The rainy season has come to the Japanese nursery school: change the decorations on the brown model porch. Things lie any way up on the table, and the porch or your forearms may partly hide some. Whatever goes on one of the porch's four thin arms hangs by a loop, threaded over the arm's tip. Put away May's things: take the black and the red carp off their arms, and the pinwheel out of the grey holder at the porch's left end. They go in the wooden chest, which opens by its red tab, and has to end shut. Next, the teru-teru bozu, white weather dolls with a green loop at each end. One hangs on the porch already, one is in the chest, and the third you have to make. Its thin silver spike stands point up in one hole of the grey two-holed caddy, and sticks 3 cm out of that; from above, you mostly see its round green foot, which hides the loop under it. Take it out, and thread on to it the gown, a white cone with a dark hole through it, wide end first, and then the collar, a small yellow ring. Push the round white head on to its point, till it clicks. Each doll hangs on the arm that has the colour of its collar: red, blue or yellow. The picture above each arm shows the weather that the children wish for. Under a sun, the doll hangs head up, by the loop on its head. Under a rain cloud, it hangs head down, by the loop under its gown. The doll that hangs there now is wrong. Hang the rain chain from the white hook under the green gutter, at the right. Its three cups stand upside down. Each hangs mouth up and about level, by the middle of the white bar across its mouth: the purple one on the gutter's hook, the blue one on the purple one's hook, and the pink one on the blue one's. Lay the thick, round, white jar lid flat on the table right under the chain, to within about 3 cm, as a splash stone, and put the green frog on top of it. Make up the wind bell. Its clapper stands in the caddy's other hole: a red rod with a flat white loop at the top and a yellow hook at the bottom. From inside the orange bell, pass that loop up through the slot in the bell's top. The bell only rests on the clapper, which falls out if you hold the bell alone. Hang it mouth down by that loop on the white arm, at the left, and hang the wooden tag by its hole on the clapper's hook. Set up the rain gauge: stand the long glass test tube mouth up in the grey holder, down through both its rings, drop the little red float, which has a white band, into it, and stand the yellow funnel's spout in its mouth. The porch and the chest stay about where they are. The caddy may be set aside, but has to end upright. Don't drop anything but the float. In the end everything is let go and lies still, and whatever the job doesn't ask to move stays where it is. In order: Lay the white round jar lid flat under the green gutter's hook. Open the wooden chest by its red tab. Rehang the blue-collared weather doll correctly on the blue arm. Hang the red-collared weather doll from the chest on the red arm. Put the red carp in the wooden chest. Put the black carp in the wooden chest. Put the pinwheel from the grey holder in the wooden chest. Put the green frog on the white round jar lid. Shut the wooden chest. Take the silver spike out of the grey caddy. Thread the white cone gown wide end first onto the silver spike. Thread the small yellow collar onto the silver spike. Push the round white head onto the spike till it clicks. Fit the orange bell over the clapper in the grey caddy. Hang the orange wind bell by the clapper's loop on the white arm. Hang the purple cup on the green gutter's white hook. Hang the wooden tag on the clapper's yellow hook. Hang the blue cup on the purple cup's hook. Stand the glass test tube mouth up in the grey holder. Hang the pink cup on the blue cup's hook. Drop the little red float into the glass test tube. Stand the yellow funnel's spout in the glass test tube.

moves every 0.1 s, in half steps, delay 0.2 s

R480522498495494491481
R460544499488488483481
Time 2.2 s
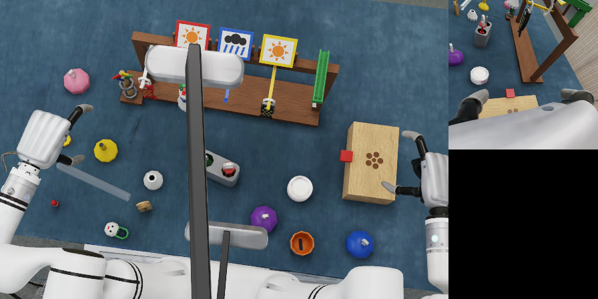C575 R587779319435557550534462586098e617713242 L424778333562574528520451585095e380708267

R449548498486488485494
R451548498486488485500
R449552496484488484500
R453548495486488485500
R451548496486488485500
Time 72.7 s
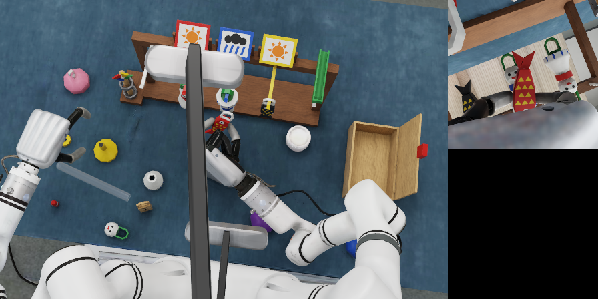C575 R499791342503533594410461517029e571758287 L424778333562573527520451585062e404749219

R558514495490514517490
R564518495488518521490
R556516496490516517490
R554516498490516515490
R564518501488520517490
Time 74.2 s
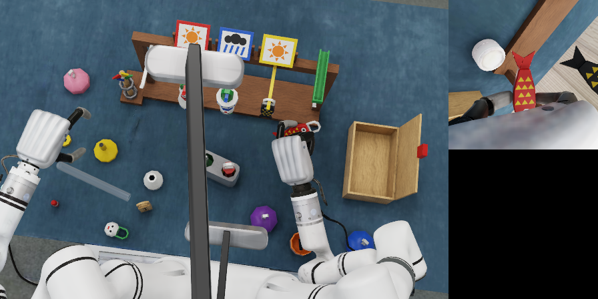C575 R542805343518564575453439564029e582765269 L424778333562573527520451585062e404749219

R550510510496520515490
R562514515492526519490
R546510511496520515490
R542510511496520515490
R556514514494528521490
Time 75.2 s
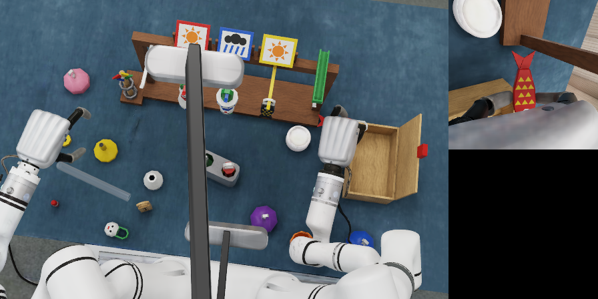C575 R570811350525578557508440580029e581767266 L424778333562573527520451585062e404749219

R539508504497530523490e488498519
R534508498495532523490e487496526
R532504494495534523490
R527504489495534523490
R525506487494532521490
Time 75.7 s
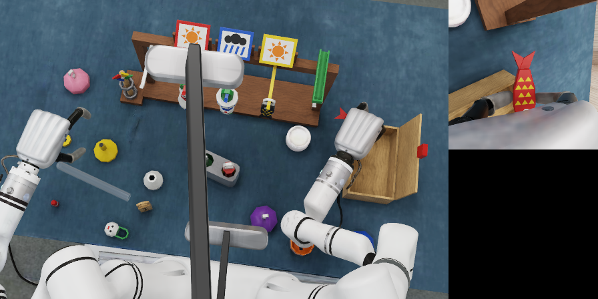C575 R580814350523586546541449575029e578767269 L424778333562573527520451585062e404749219

R522506483494532521490e487492528
R520506478494534521490e488488534
R519502476494534519490
R517504472494534519490
R511506473494532519490
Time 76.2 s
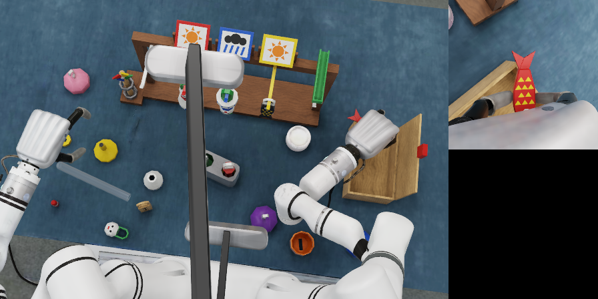C575 R585815345519592535570463561029e574766274 L424778333562573527520451585062e404749219

R509504475494526517490e493488525
R507502477495522513490e499484526
R509498489498512504490
R507500491498510504490
R507502487496512504490
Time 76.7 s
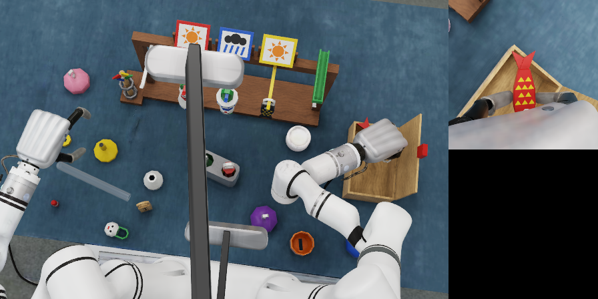C575 R587817340513595527585475547029e572764279 L424778333562573527520451585062e404749219

R506500485497514506490
R504502485499514506490e502486518
R504502485499514506490e505484522
R507498489496508502490
R506498495
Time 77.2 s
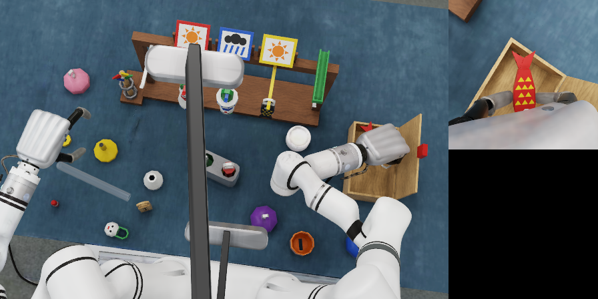C575 R588817337511596524590480538029e571763281 L424778333562573527520451585062e404749219

hold
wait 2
R500520500504502500490
R500536500506500499490
R498536496
R500528498
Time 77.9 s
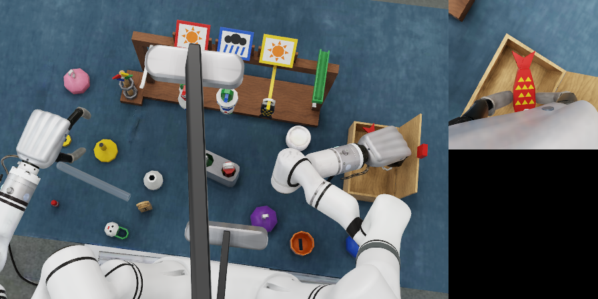C575 R588821336511596526591480536029e570763281 L424778333562573527520451585062e404749219

R498526500502498500490e497496508
R498524500e499492512
R502518500502498498490
R502514500
R498514498
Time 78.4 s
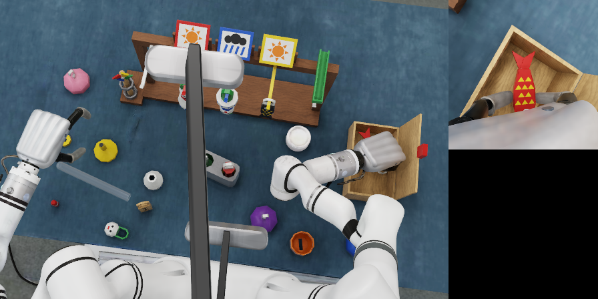C575 R589827336511595528591479536029e569763282 L424778333562573527520451585062e404749219

R498514500e497494510
R498516500502498500490e498492514
R502510500
R502504500
hold
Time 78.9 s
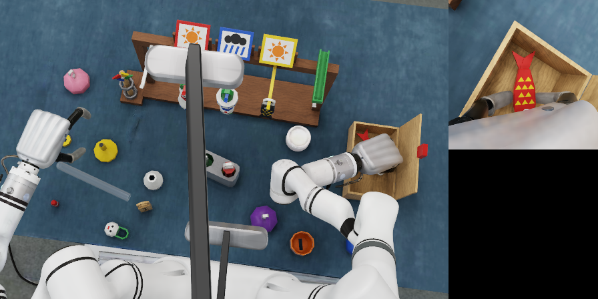C575 R588830336511595529591479536029e568763282 L424778333562573527520451585062e404749219

R500500500500500500515
R500500500500500500515
R500500500500500500511
R500500500500500500505
hold
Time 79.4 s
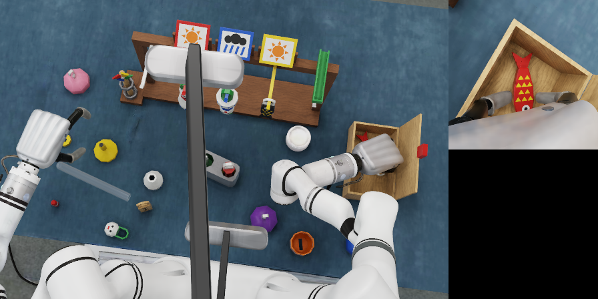C575 R588830336511595529591479536033e568763283 L424778333562573527520451585062e404749219

hold
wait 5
R500468500
R500436500
R494428505507496505496
R485436508510492513500
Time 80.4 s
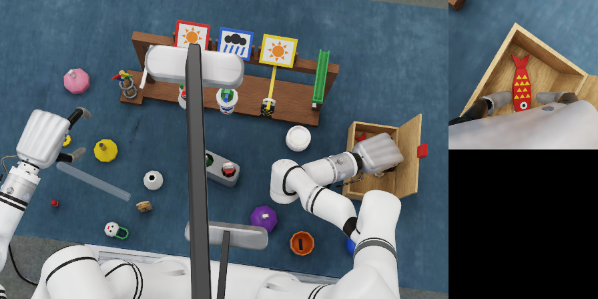C575 R588824336511595529590479537033e571761283 L424778333562573527520451585062e404749219

R473456513512484519500e551474502
R466476518517480524500e547478493
R461486515515478524500
R460486517515478524500
R458484517517478524500
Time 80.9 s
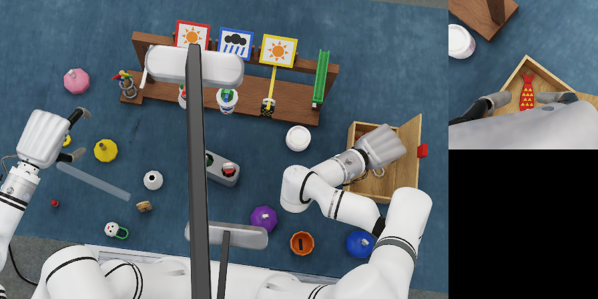C575 R580814340489591540587490548033e583755282 L424778333562573527520451585062e404749219

R457484515517478524500
R457482513517478524500
R457482515517478524500
R457480513515478524500
R457480511515478526500
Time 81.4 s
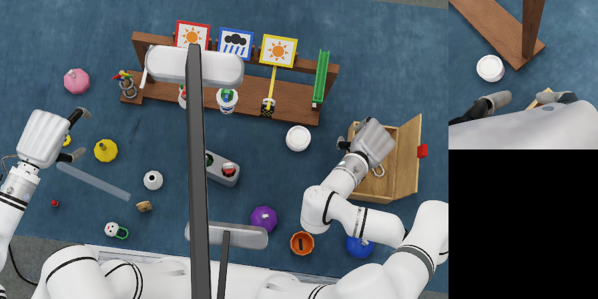C575 R568810344460578548577500563033e594752275 L424778333562573527520451585062e404749219

R457478511517478526500
R457480511515476524500
R455478511515476522500
R457476509517478524500
R457476507515478524500
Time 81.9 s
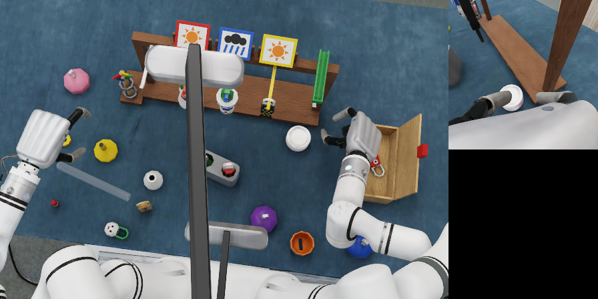C575 R556804347434558548562507578033e603747267 L424778333562573527520451585062e404749219

R459480507515476522500
R459478507517476522500
R460480503515478522500
R458478503515478522500
R460474505517476522500
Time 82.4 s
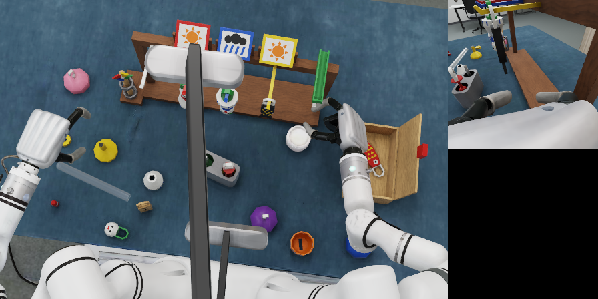C575 R544798349414532539544508590033e607745259 L424778333562573527520451585062e404749219

R460474503517476522500
R460476501514476520500
R460476501516476520500
R462476500516478520500
R478492499511486507500
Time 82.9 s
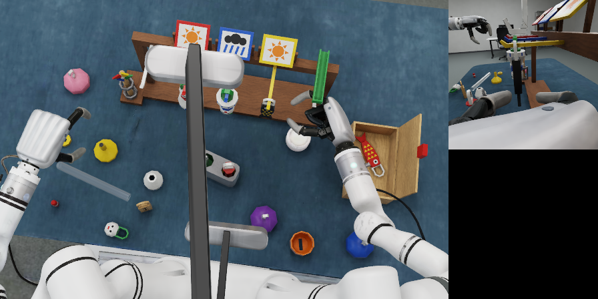C575 R533790350403504523523503597033e606748255 L424778333562573527520451585062e404749219

R490500499506494497500
R500502500
hold
hold
hold
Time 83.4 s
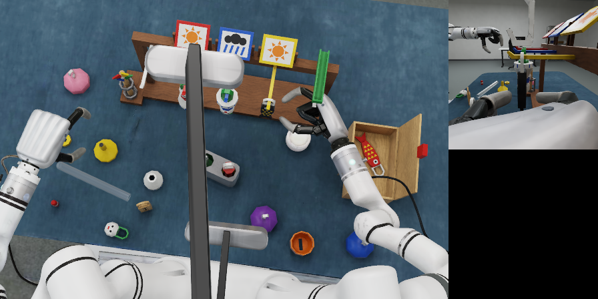C575 R531789350401500517517500599033e604750257 L424778333562573527520451585062e404749219

hold
R484500502
R472500505
R470496505
R478496505
R482496504
R488496503
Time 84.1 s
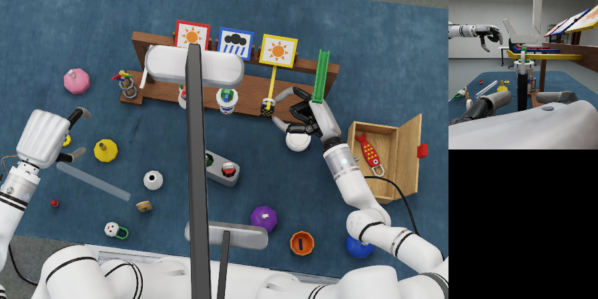C575 R526789351401501517517499599033e603752257 L424778333562573527520451585062e404749219

R488496503500500500494
R486496504500500500494
R484494504
R484496504
R490496503
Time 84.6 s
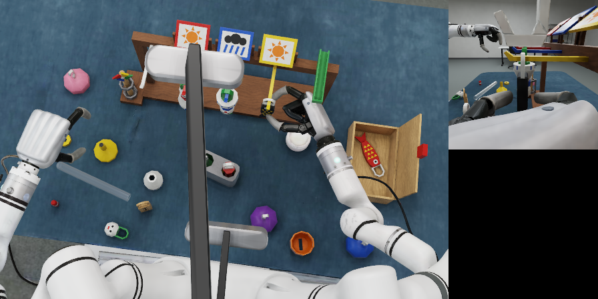C575 R522789351401501517517499599029e601753258 L424778333562573527520451585062e404749219

R496496500
R500498502500500500474
R500498502500500500474
R500498502500500500491
R500498502500500500491
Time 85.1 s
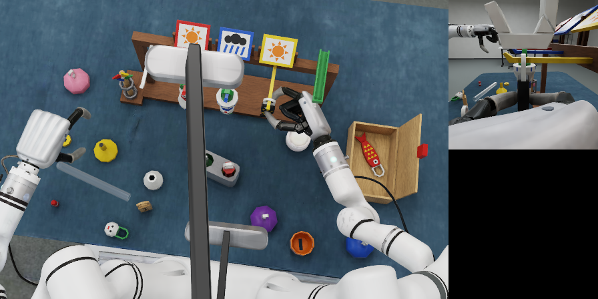C575 R521789351401501517517499599014e600754258 L424778333562573527520451585062e404749219

R500498500500500500491
hold
hold
hold
hold
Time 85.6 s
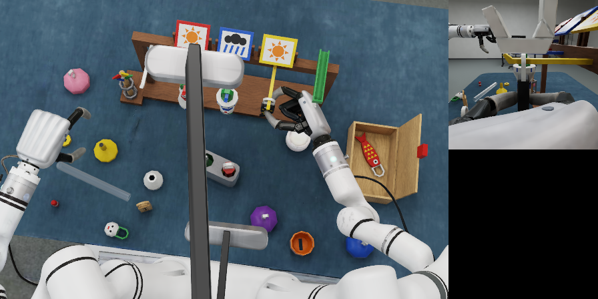C575 R521789351401501517517499599014e601754257 L424778333562573527520451585062e404749219

R500488498
R499476494
R496482466
R493496438
R493504457
R510514479489492489491
R524526483481484478491
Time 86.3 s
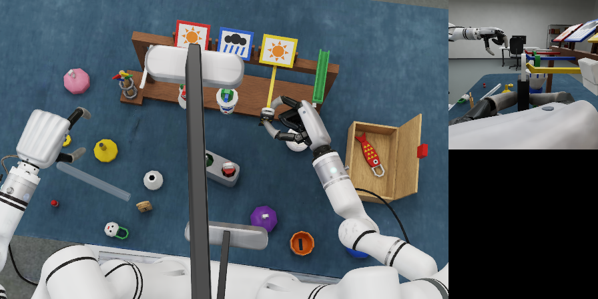C575 R520786343401501517517500599014e604750255 L424778333562573527520451585062e404749219

R533528486477482474491
R531530490477482472491
R531530490477482474491
R533534488477482474491
R537534490477484472491
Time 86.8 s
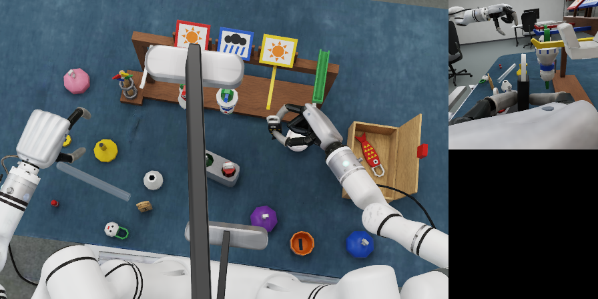C575 R527793340403524499503516599014e610733263 L424778333562573527520451585062e404749219

R541534491478488468491
R545532489480492466491
R547530487480496468491
R551528488482502466491
R553526488484504464491
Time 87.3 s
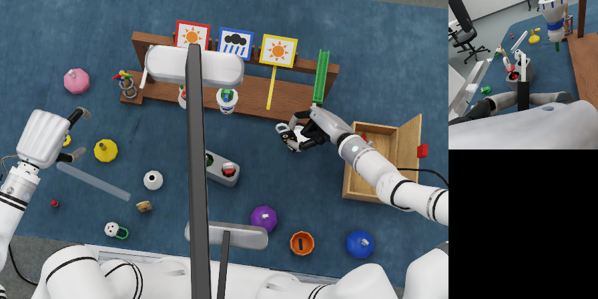C575 R536802337414547482500535594014e606710279 L424778333562573527520451585062e404749219

R555522486488510465491
R557520485490514465491
R556520483492516465491
R555518486494518464491
R554518484494520466491
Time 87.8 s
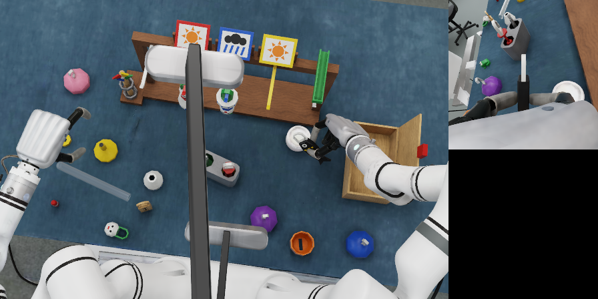C575 R549807333431570482520542588014e590694293 L424778333562573527520451585062e404749219

R552516482496520466491
R552514482498520466491e422502537
R550514480498520466491e420510535
R554514482498520466491
R552514482500522466491
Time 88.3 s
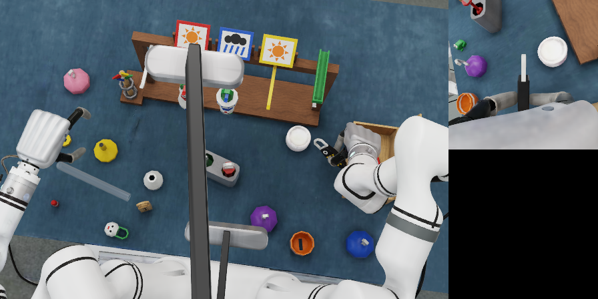C575 R563811329452588491548534581014e572692302 L424778333562573527520451585062e404749219

R553512484500522466491
R551512484500520466491
R531506490502512480491
R525506491500510484491
R531506492500512480491
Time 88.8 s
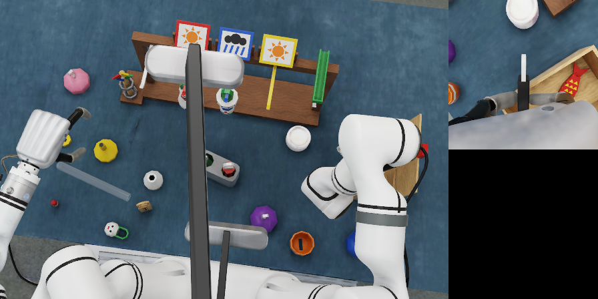C575 R574814325476597497568519571014e557700307 L424778333562573527520451585062e404749219

R529508493502512480491
R516504496501508488491
R512502497501506490491
R514502498501506490491
R515504494501506490491
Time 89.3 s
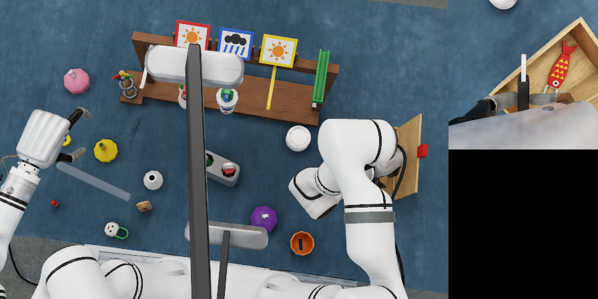C575 R580815324489599499576509564014e551705309 L424778333562573527520451585062e404749219

R514502498501506492491
R514502496501506490491
R514502498501506490491
R512504497499504492491
R506502501
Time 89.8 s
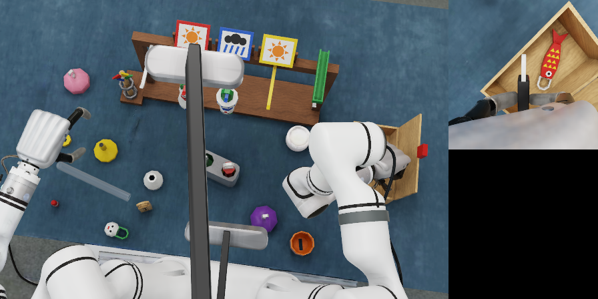C575 R584816322498600499580503560014e548709309 L424778333562573527520451585062e404749219

hold
hold
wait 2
R502516500
R502534500
R502544498
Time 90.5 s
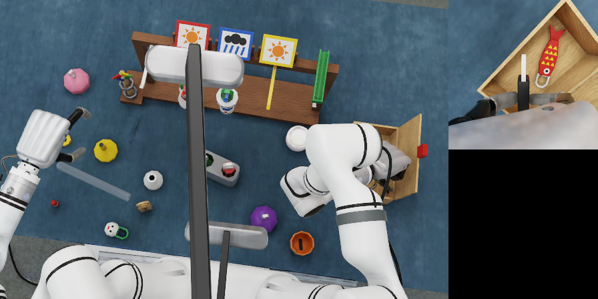C575 R584817322499600499581501559014e547712309 L424778333562573527520451585062e404749219

R500540500
R500526500
R500520500
R500520500
R500520500
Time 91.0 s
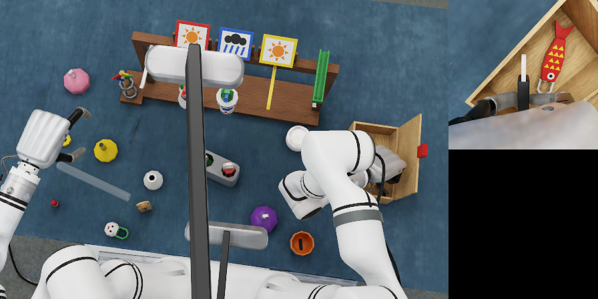C575 R585826322499600499581501559013e547720308 L424778333562573527520451585062e404749219

R500516500
R500516500
R500516502
R500514502
R500510500
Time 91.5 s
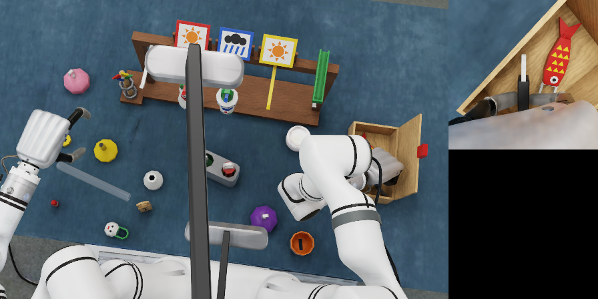C575 R584830322499600499581501559013e546724308 L424778333562573527520451585062e404749219

R502506500
hold
R500500502502498500515
R500500502502498500515
R500500500500498498511
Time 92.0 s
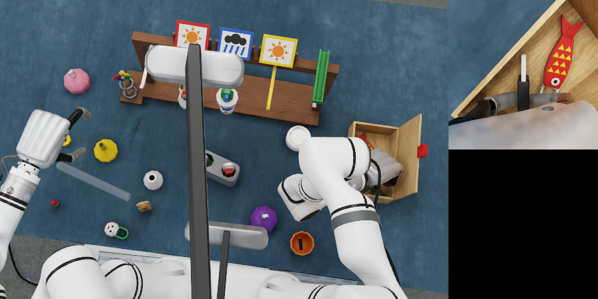C575 R584831322499600500581501559014e546725307 L424778333562573527520451585062e404749219

hold
hold
hold
hold
hold
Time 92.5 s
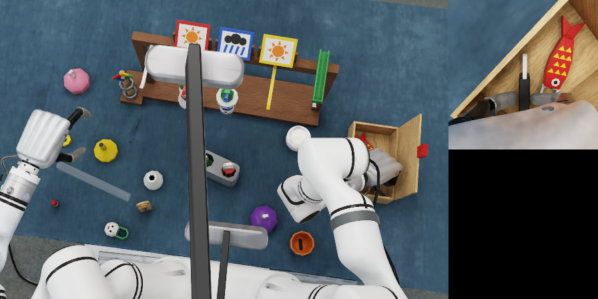C575 R585831322500600500580500560018e546724308 L424778333562573527520451585062e404749219

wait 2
R500468500
R500436500
R501418506498498504537
R499418508495494509537
R500422516490486517519
R498428520485480524506e582376478
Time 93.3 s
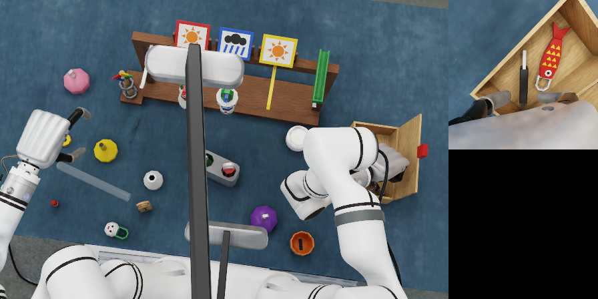C575 R585817322498600497579503562049e551709307 L424778333562573527520451585062e404749219

R501426524485478524500e592376459
R499428526487480526500
R497428525491480527500
R501426522493480529500
R502428516499480528500
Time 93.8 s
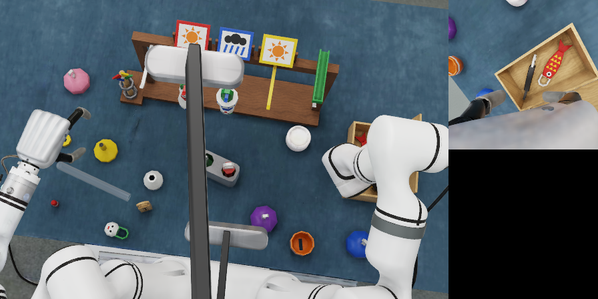C575 R585799328480596480561528575051e568681297 L424778333562573527520451585062e404749219

R502432516507484529500
R504446504515484526500
R504454500523486524500
R501466492526486519500
R501472492530488517500
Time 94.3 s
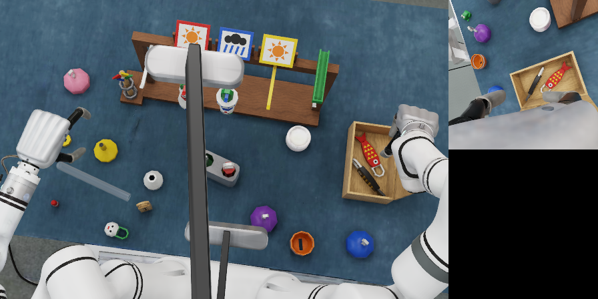C575 R585784330461591483540533585051e586668276 L424778333562573527520451585062e404749219

R504482485532490512500
R504488485533492508500
R502492484533494508500
R500494486535494510500
R500498484535496510500
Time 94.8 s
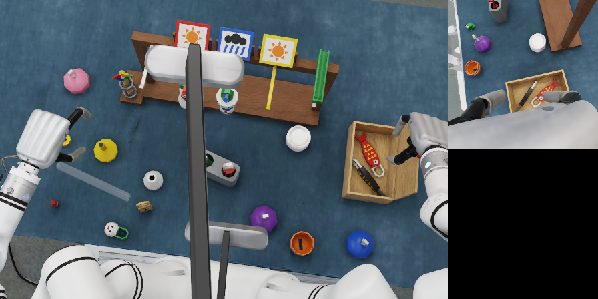C575 R586779327449586507532512594051e602675257 L424778333562573527520451585062e404749219

R498500484535498510500
R496498484536500512500
R500500482534500512500
R501502488519500506500
R501502490519500506500
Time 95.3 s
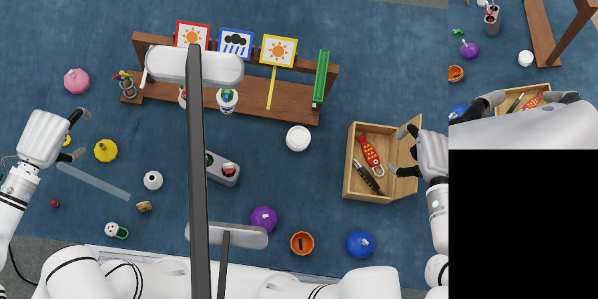C575 R587779323441574532532485594051e613691247 L424778333562573527520451585062e404749219

R501498490527500509500
R503504488519500506500
R499502490521500506500
R501498488529500509500
R500504486521500508500
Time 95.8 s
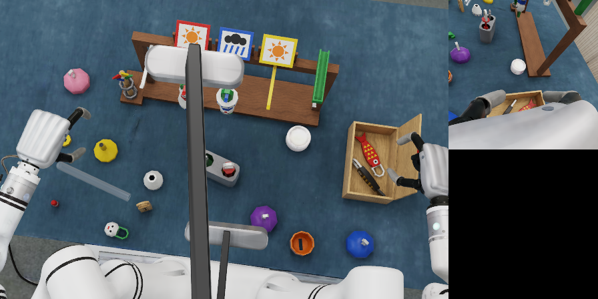C575 R587778321437563545533469589051e616705240 L424778333562573527520451585062e404749219

R499502494508500501500
hold
hold
hold
L501498492495512507500
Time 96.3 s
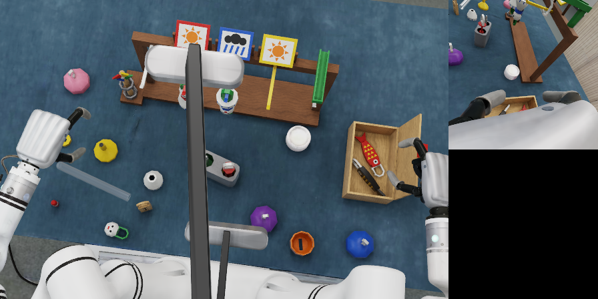C575 R587779319435557551534462586051e617713236 L424778333562573527520451585062e402747220

L502498484490524515500
L502498482488530519500
L502498480486530520500
L502498480486530520500
L502498480486530518500
L502498482486530518500
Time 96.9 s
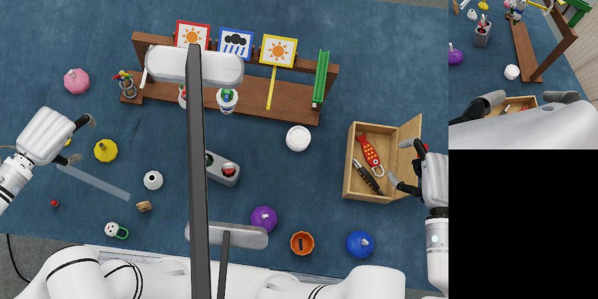C575 R587779319435557551534462586052e617713236 L425777328555584504547466581062e391736227

L500498482488532519500
L502498480488532519500
L502498480486530518500
L502498480486530518500
L500498480486530520500
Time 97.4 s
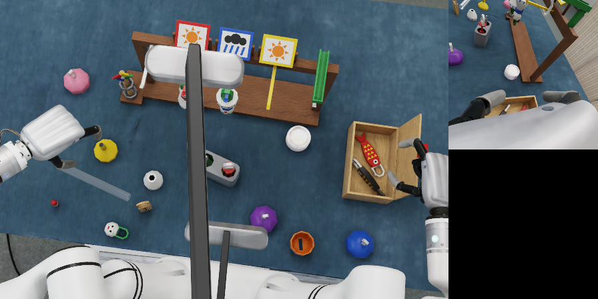C575 R587779319435557551534462586052e617713236 L426777323539590480571484568062e382723239

L502498480486530520500
L502498482486530518500
L502500482488528516500
L500500484490524515500
L500498486489520513500
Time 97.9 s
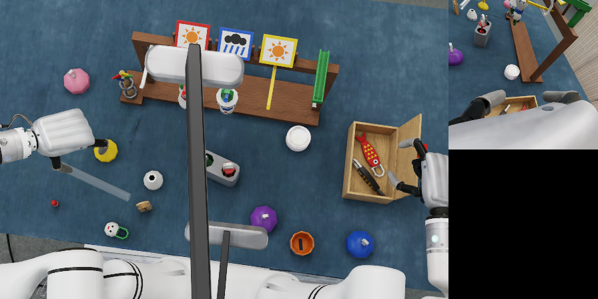C575 R587779319435557551534462586052e617713236 L426776318517591462588504548062e379714253

L501498488491518511500
L499500488491518511500e502492536
L499500488491520511500
L501498494495514509500
L500500496498504504500
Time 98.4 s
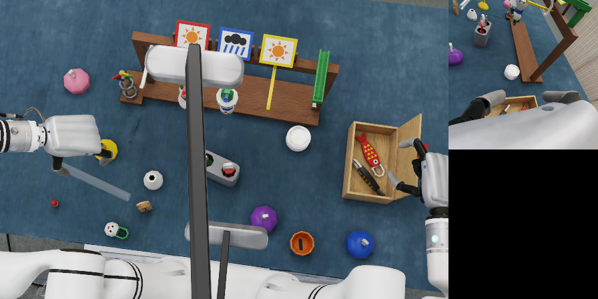C575 R587779319435557551534462586052e617713236 L426776315500588453594516531062e379710261

L498500498
hold
hold
L498508498500502502500e500502504
L491526491499510508500e501506510
L484550480498522514500e502512520
